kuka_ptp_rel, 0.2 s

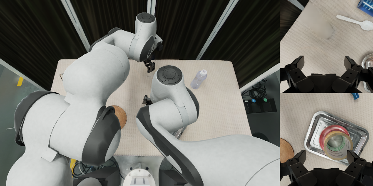R joints 13 -10 13 -147 1 138 -8, 398 -62 185, 2 -2 -100, -21 -98 2, 85. L joints -20 36 0 -90 0 126 -17, 658 13 132, 0 0 -100, -74 -67 0, 85. Camera 187 15 865, 38 2 -92, 5 -100 0

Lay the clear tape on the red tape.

R: PTP_REL {A1 -0.16, A2 -0.03, A3 0.19, A4 -0.10, A5 0.03, A6 0.04, A7 0.21}
R: GRIP(84.6)
L: GRIP(85.0)
